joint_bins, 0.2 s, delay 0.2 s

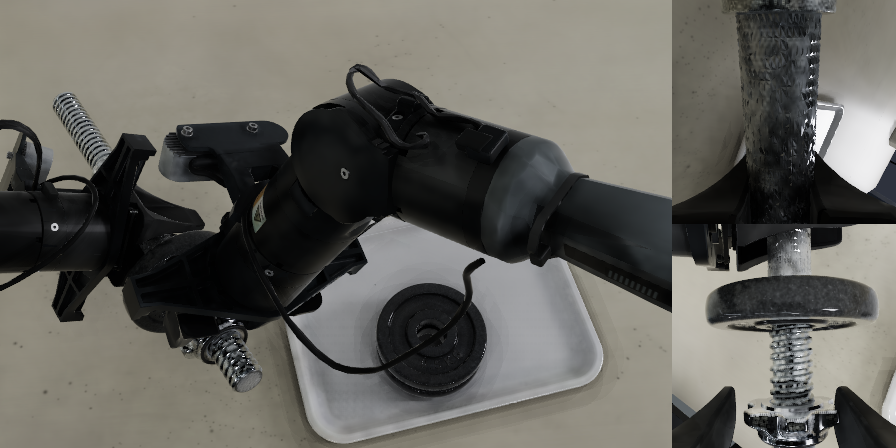R joints 50 107 -84 25 50 17, 245 82 157, -2 46 -89, 33 -84 -44, 53. L joints -4 105 -47 -83 45 28, 346 119 102, 28 -72 -63, 45 -48 75, 21. Camera 9 15 707, 48 -4 -87, -7 -100 0

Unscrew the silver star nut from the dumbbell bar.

128 128 128 128 128 128 135 128 128 128 128 127 128 0
